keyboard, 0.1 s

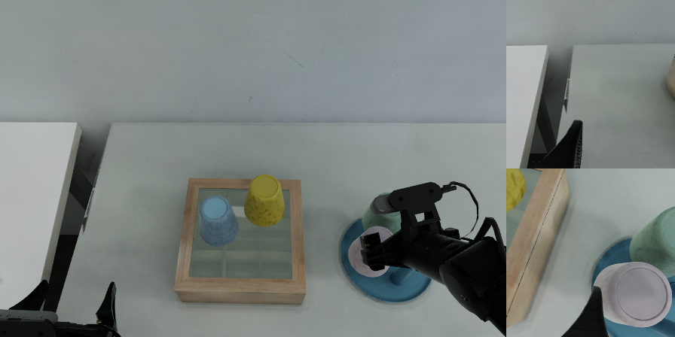R 215 590 248, -13 83 54, 97 0 24, 72. L -283 607 167, 1 33 94, 100 4 -3, 100. Camera 763, -1 84 55, 100 1 0

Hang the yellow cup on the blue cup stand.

R> a10 r8 w4 q2 x1
